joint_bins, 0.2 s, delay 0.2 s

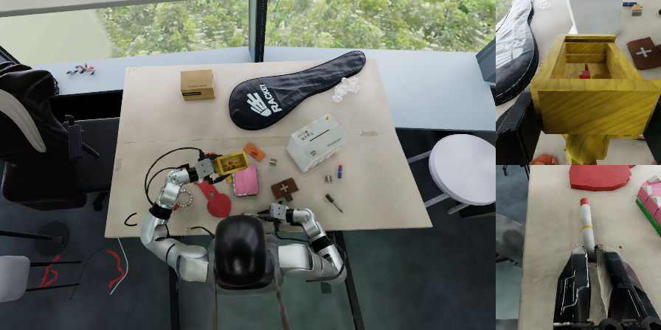R joints 9 -45 11 -23 17 3 58, 159 -66 24, 12 91 -40, 99 -14 -2, 8. L joints -42 57 -14 -13 -37 29 -49, 314 52 161, 33 -88 -35, -94 -27 -23, 62. Camera 3 -15 1039, 33 -2 -94, -6 -100 0

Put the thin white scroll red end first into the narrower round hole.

127 129 129 131 127 126 129 0 128 128 128 128 128 128 128 66
